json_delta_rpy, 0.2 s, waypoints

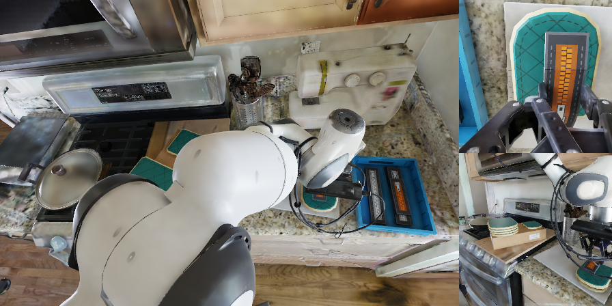R 503 -364 99, 8 -1 -100, 14 99 0, 41. Camera 142 -205 847, 53 16 -83, 7 -99 -15

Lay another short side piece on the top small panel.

{"arm": {"position": {"x": 1.6, "y": -3.4, "z": -33.1}, "rotation": {"roll": 0.1, "pitch": -0.6, "yaw": 1.5}, "grip": 0.25}}
